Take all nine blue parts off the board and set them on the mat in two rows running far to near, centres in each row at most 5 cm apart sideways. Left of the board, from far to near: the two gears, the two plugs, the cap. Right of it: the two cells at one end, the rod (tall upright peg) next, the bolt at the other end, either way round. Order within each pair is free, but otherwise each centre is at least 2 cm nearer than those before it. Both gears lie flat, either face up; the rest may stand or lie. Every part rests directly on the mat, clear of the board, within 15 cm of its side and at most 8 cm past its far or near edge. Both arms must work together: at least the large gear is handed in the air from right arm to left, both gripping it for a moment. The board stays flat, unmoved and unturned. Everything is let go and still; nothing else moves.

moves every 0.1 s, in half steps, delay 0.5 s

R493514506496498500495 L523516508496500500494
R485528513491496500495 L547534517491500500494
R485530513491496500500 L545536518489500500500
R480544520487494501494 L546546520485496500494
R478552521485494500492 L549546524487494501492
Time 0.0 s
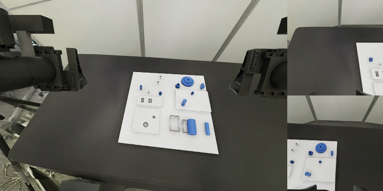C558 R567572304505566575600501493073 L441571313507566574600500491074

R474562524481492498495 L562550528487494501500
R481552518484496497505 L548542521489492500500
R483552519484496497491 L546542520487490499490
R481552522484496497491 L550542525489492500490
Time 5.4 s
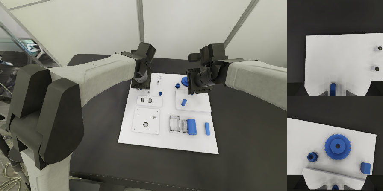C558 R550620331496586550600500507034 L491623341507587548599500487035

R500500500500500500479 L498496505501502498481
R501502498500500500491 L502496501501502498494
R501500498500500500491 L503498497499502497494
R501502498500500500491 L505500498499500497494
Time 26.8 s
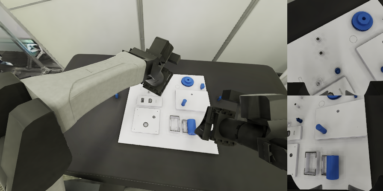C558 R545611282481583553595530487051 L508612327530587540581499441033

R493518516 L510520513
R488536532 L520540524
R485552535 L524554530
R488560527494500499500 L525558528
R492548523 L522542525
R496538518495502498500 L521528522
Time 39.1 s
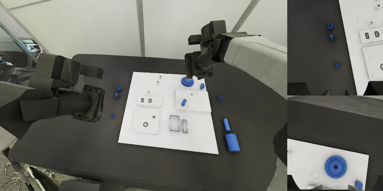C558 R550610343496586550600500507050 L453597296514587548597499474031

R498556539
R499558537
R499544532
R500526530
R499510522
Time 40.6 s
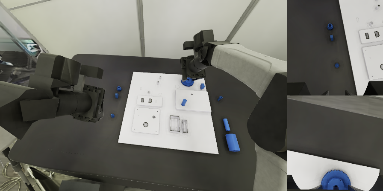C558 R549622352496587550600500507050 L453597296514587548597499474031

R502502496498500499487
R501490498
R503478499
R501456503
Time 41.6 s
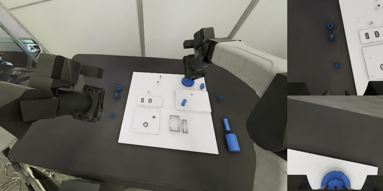C558 R549618351497588547600500507030 L453597296514587548597499474031

hold
hold
R500494500
R499494502
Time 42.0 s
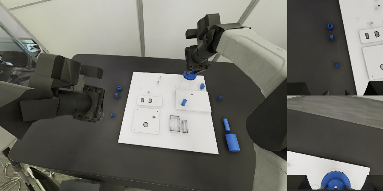C558 R549610353496587550600500507030 L453597296514587548597499474031

R499494502
R499494502
hold
hold
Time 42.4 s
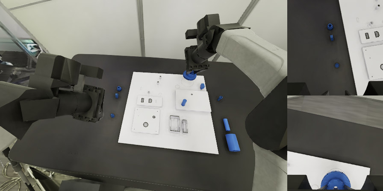C558 R549610353496587549600500507030 L453597296514587548597499474031

R494486493500502515490 L522496505496498485500
R486476487500504530490 L543490511491494470500
R476466481498506543490 L562486512488492458507
R476456476497508551490 L571492512483492449507
R472448470497510556490 L574494511482490446508
R467440466498508558490 L575490514483490444500
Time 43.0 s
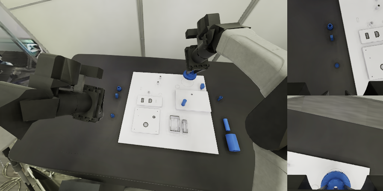C558 R549610353496587549600500507030 L454597296514587548597498474031

R461432465500508559490 L578486513481490444507
R457430468500508559490 L576486512480490445505
R457432468498508558490 L576486512479490445507
R458434466498508558490 L574486511479490445500
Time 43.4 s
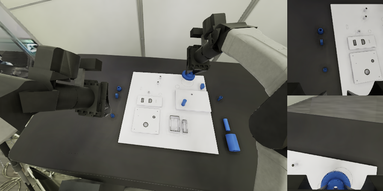C558 R547609351482586547598520502030 L463594299530584545595477479039

R459436464497508560490 L574488506476490446507
R460434462497508560490 L572494501473490447500
R459434460496506559490 L572506495469492447507
R460434458496506559490 L570516490464492447500
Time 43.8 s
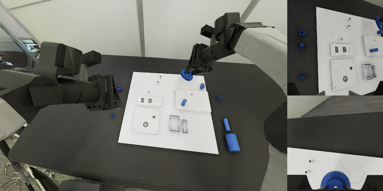C558 R544605348465581547591541497030 L473591301547577544588455484046

R458434457493506560490 L570520485462494448507
R459436455493506560490 L572518481462496448500
R457438455490506561490 L572518481461496450507
R456440450488506561490 L571520483458496451500
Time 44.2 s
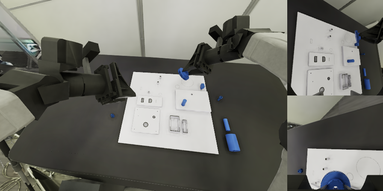C558 R539600346446568549575566492030 L485584308566559547570429490054

R456442450484506561490 L567524486456496452507
R455446447482504560490 L566526490456494452500
R455450447480504559490 L562530493457494455507
R454456447479502556490 L557534495457496459500
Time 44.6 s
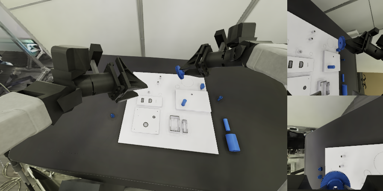C558 R534596344434553552558581490030 L494581310577543548551414495061

R462464453478500545490 L540540498458496471500
R463470455477498538490 L527544508462494481500
R467470461483498529490 L518544514472494490500
R472474464485498524490 L515542520479494493500
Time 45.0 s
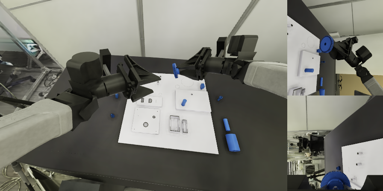C558 R528591341424531557531595490030 L507577312586519547521402501069

R475478467488498521490 L513536519485496495500
R479478469492498518490 L513528519488498497500
R480482471491496516490 L515518520491498496500
R482486472490498513490 L515514520493498495500
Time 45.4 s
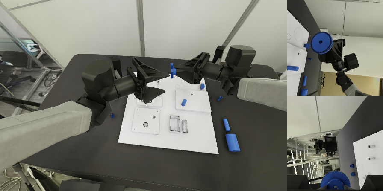C558 R524589339421520558514598485030 L513577313588512545507401512071

R481488474492498514490 L516516518495498496500
R483492475493498510490 L514520513495498498500
R487494479492498508490 L509520509494498499500
R491498481493498506490 L507518505
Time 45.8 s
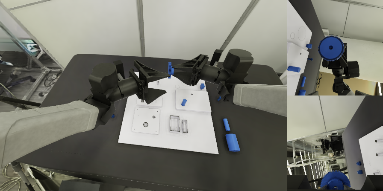C558 R521587337420514558505598483030 L514580316588512546504402519071

R493496482 L507516505
R493498482 L507518505
R493500482 L507518505
R494496484 L505516502
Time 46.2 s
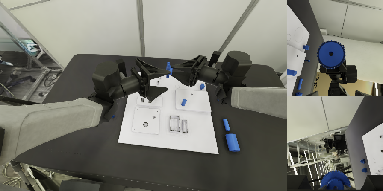C558 R520586336419511558499598481030 L515580318588510546501402519071

R496488489 L504510502
R499484493
R500484496
R499490497
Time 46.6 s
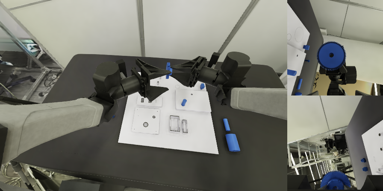C558 R519587335419511558498598478030 L516581318588510546501402521071

hold
hold
hold
hold
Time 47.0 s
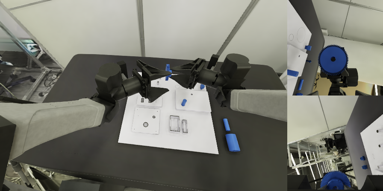C558 R519586334419511557498598479030 L516582319588511547501402521071

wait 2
L504504526
L507508544
L505510548
L501510542
L499508537
L495506535
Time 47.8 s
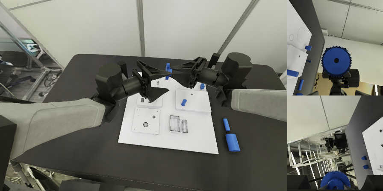C558 R519585334419510557498598479030 L517582319588511547501402521071

L493508532
L489506526
L488506521
L488506521
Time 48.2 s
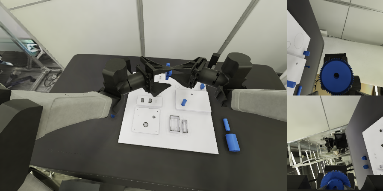C558 R519585334419510557498598479030 L520584326588510547500402521071

L490506522
L488508521
L488508517
L486506511
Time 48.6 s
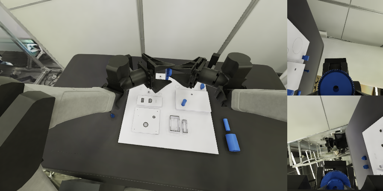C558 R519585334419510557498598479030 L521584330588510547500402521071

L486504507
L487504505
L487504505
L489502506
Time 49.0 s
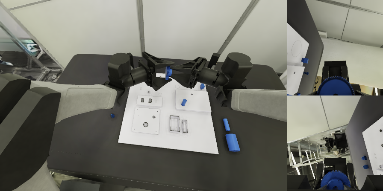C558 R519585334419510557498598479030 L521585333588510547500402521071

L493502501
L498502499502502501476
L501502498502500501476
L500498500502500501488
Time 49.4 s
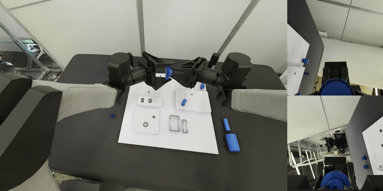C558 R519585334419510557498598479030 L520585334588510547500402521071

L500498500502500501489
L500498500502500501489
L500498500502500501489
hold
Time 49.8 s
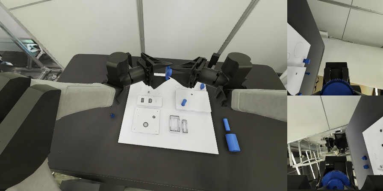C558 R519585334419510557497598479030 L520586334588511546501402522059

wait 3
R500502500500500500514
R500502500500500500513
R500502500500500500510
hold
L500496500
L500496500
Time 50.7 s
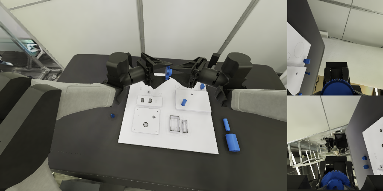C558 R519585334419510557497598479030 L520586334588511546501402522059

L500496500
R525500483 L477496503
R550498465 L456496505
R543494467 L459496504
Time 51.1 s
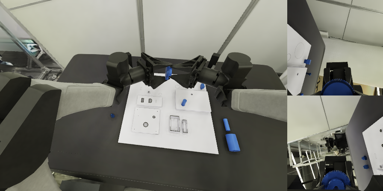C558 R519585334419510557497598479041 L520586334588511546502402520059

R554486463507498484500 L442502507503500512490
R553482455514492469500 L434510501506506527490
R545478457528488456500 L433506503516510538490
R540476470542484449500 L441488511532512541490
R529474484549482443500 L452476514542516543490
R527478492551482439500 L455478513543518545490
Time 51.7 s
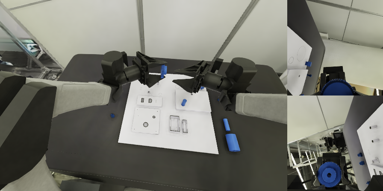C558 R524589329418515555498596470041 L513588337587514547503403524059

R529484500549486439500 L452486518541518546490
R528490506547486438500 L448494523540516548490
R528494506544488436500 L445498530541514551490
R528496506539488436500 L442508533538512552490
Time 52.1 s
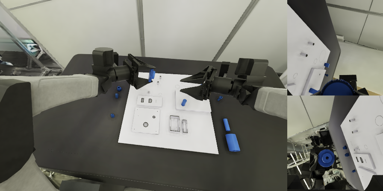C558 R528591319418533546518593467041 L502594338583535543525407527059

R524496504536488437500 L441518535536510553490
R526496505535488437500 L438526536532510556490
R529496504530488437500 L436536535527508558490
R531496505528488436500 L435542537525508557490
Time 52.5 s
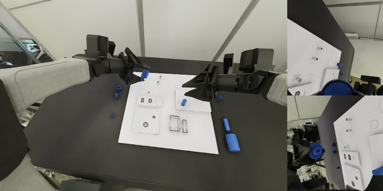C558 R531593316423548543543588480041 L495593339577550539548414515059

R532496506529490439500 L433548538522508558490
R533496504528490438500 L429548536520506559490
R534496502525490439500 L429546536520506559490
R535500500523492438500 L427544536518506558490
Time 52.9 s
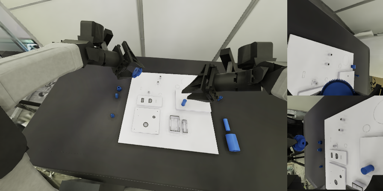C558 R532596312434563541567574493041 L487593342566562542568427501059

R534500502523492438500 L430544535517506560490
R536502498520492439500 L430546535515508559490
R538508493518492440495 L433548534514508561490
R539512491516494444495 L438548532513508558490
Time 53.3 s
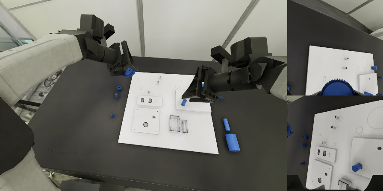C558 R533598310447574541582557504041 L480597345553572545583444492059

R536510492513498456500 L453540523510506546490
R531506503511500465500 L467538525507504534490
R528504510511502474500 L482536525505504524490
R523504512509502480500 L490538522503504519490
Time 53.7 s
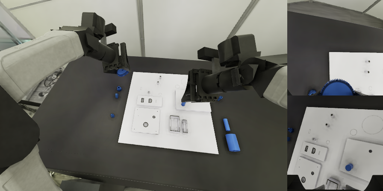C558 R534601309467583544594529516039 L469602351532580550595472485059

R518508508507502484500 L496534518502502516490
R516510507505502485500 L499528517502502514490
R514514504504502486500 L501524518503502512490
R513514506502502486500 L503524517504504511490
